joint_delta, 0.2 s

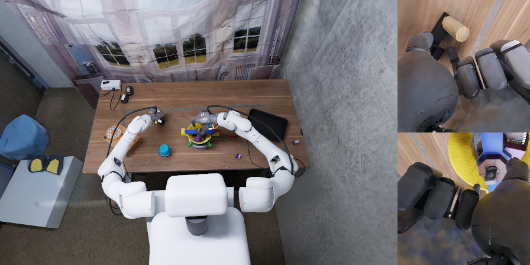R joints -26 -50 -41 -115 -33 12 46, 487 -30 177, 1 1 -100, -78 -62 -1, 58, tips -57 -135 232, -54 -205 233, -17 -148 130, 6 -146 128, 25 -145 122. L joints 20 44 47 -74 63 -18 -16, 644 244 32, 18 37 -91, 94 -33 6, 30, tips -79 146 219, -79 184 219, -37 148 124, -17 150 123, 3 155 118. Camera -130 -5 1335, 46 -2 -89, -5 -100 -1

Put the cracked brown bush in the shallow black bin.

R491502493508490499488462t505492499i503510500r500500500 L503513489467490503477503i500500500
